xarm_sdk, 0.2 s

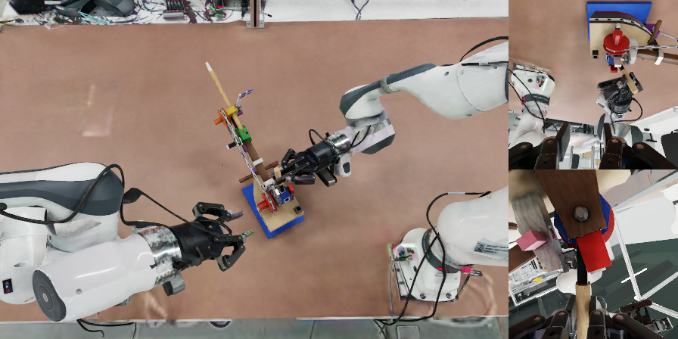R 184 -49 230, -46 88 4, -84 -45 30, 15. L 23 46 413, 35 -67 -65, 88 47 -1, 37. Camera -85 18 1042, 34 0 -94, -1 -100 -1
right.set_servo_cartesian([184.2, -49.4, 229.5, 82.8, 72.6, -159.1])
right.set_gripper_position(148)
left.set_servo_cartesian([23.0, 45.7, 413.3, -178.9, 49.2, 118.5])
left.set_gripper_position(370)

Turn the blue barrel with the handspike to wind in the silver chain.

right.set_servo_cartesian([164.0, -66.7, 231.9, 84.8, 86.9, -158.7])
right.set_gripper_position(0)
left.set_servo_cartesian([22.8, 45.6, 413.3, -178.9, 49.2, 118.6])
left.set_gripper_position(367)
